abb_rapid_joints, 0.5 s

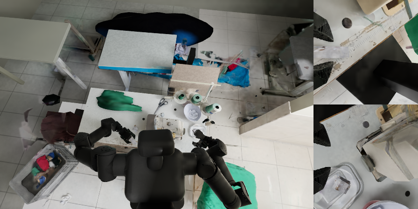R joints 54 -35 -15 -134 14 41 48, 171 -331 136, 22 26 -94, 77 -64 0, 42. L joints -29 53 -74 -77 -19 -27 -52, 193 214 20, -35 -36 -86, -72 69 0, 41. Camera 16 -14 1451, 34 0 -94, -2 -100 -1
T_ROB_R: MoveAbsJ [53.7,-35.0,-15.3,-134.1,13.5,40.9,48.3], vmax, fine, tool0;
T_ROB_R: g_MoveTo 42.2;
T_ROB_L: MoveAbsJ [-28.5,52.6,-74.4,-77.2,-19.0,-27.0,-52.0], vmax, fine, tool0;
T_ROB_L: g_MoveTo 40.7;

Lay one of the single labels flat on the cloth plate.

T_ROB_R: g_MoveTo 42.9;
T_ROB_L: MoveAbsJ [-28.6,51.4,-74.8,-75.3,-19.7,-27.2,-51.5], vmax, fine, tool0;
T_ROB_L: g_MoveTo 12.0;
